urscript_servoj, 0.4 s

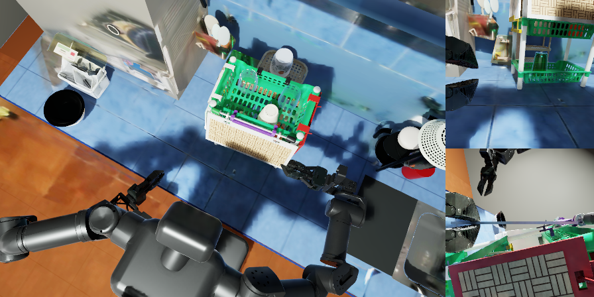R joints -37 -49 38 -71 -59 4 87, 455 -177 303, -9 100 -1, 97 8 -24, 4. L joints 88 50 8 -142 -55 22 27, 218 265 171, 91 -22 -34, -36 -3 -93, 18. Camera 124 -81 1435, 24 12 -96, 46 -89 0
servoj([-0.6531, -0.8498, 0.6678, -1.2316, -1.0218, 0.0756, 1.5255]) # right
rq_move(244) # right
servoj([1.5377, 0.8644, 0.1353, -2.4825, -0.9627, 0.3779, 0.4640]) # left
rq_move(207) # left

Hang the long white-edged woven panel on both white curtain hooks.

servoj([-0.6521, -0.8482, 0.6689, -1.2286, -1.0191, 0.0641, 1.5265]) # right
rq_move(208) # right
rq_move(206) # left
